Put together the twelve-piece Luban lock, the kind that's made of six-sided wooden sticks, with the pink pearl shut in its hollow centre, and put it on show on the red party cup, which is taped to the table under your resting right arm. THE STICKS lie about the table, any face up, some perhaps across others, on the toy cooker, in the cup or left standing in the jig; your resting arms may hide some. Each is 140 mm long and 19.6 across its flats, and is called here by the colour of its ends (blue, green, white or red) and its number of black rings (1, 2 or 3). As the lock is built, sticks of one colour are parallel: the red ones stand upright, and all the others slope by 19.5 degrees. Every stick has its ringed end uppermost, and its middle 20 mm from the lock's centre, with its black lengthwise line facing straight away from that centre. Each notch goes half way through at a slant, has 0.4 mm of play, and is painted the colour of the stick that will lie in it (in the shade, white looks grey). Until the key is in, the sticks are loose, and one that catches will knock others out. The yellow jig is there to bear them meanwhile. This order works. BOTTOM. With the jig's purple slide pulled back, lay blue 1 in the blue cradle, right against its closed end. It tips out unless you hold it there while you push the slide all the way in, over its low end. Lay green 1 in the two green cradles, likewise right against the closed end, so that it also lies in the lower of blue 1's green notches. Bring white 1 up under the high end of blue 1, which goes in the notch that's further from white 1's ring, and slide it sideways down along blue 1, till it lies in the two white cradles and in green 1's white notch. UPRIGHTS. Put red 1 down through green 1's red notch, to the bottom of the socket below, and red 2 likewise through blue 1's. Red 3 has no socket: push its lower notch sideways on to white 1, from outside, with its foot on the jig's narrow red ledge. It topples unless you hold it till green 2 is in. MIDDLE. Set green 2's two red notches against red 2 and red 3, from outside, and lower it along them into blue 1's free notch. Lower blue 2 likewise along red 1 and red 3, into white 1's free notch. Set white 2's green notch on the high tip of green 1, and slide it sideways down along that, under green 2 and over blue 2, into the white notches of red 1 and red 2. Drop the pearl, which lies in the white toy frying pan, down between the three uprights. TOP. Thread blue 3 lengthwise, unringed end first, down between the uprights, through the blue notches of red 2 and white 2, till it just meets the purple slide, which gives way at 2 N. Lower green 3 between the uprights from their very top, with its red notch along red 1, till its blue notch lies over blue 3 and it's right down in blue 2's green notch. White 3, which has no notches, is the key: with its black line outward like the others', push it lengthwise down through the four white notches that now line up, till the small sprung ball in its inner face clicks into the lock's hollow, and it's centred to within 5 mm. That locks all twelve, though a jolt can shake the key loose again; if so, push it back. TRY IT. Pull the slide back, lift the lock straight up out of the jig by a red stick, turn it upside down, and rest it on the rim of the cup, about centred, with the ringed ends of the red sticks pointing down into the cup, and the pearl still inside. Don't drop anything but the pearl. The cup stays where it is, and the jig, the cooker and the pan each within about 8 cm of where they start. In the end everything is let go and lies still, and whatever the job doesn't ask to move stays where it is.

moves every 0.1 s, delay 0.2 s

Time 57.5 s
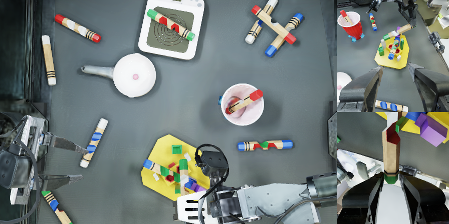C585 R497684201452583471588546489021 L450653232584552483480500402037

R497502501
R499504504
R501506505
R502507506
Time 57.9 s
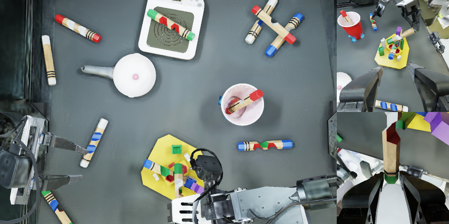C585 R494686198450581470587548486021 L450653232584552483480500402037

R502499505
R502493502
R502492503
R501492502
